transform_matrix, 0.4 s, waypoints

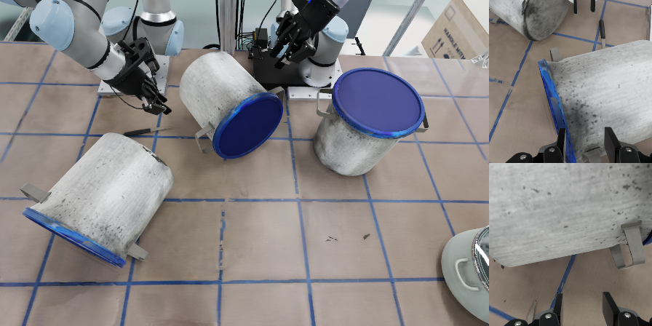R 358 -172 221, -17 44 -88, 93 38 1, 40. L 302 127 340, 11 -52 -85, -97 -25 2, 40. Camera 867 4 795, -49 6 -87, 2 100 6
right matrix: -0.335 0.926 -0.173 0.358 0.817 0.377 0.437 -0.172 0.470 0.005 -0.883 0.221; gripper: 0.040
left matrix: 0.223 -0.968 0.113 0.302 -0.817 -0.249 -0.519 0.127 0.531 0.024 -0.847 0.340; gripper: 0.040

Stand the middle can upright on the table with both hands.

right matrix: -0.326 0.930 -0.172 0.361 0.819 0.369 0.440 -0.167 0.472 0.002 -0.882 0.230
left matrix: 0.223 -0.968 0.112 0.302 -0.819 -0.248 -0.518 0.127 0.529 0.024 -0.848 0.340
